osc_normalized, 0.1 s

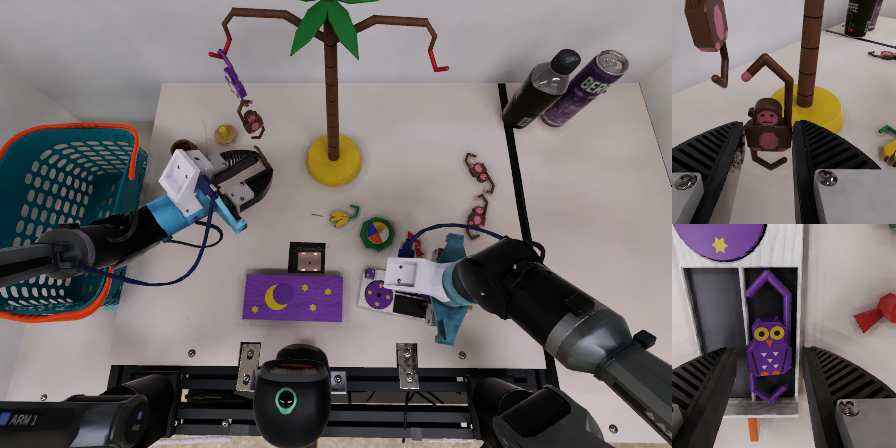R 177 -194 25, -1 0 -100, 98 -19 -1, 45. L 386 115 93, 63 -73 -28, -76 -65 0, 30. Camera 140 -27 583, 28 1 -96, 1 -100 -1

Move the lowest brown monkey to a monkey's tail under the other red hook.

[0.015, -0.004, 0.001, 0.000, 0.000, 0.000, 0.06, 0.000, 0.000, 0.000, 0.000, 0.000, 0.000, 0.45]
